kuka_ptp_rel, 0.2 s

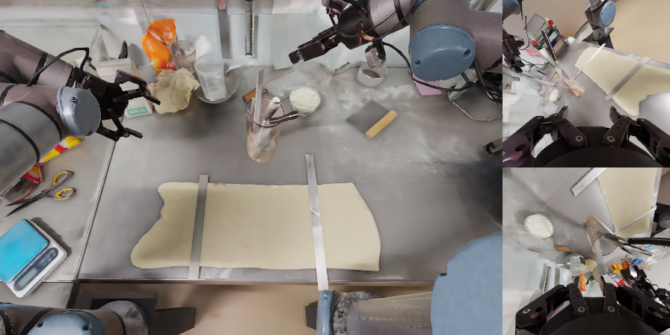R joints 79 -87 101 -113 -43 -57, 584 -110 340, 26 69 -67, -81 54 24, 46. L joints 85 -92 117 -121 -134 -48, 460 242 251, 5 -69 -72, -65 53 -55, 87. Camera 74 5 753, 46 -1 -89, 0 -100 1

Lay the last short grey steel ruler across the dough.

R: PTP_REL {A1 0.69, A2 0.04, A3 0.61, A4 -1.38, A5 -0.13, A6 1.01}
R: GRIP(46.2)
L: GRIP(87.6)
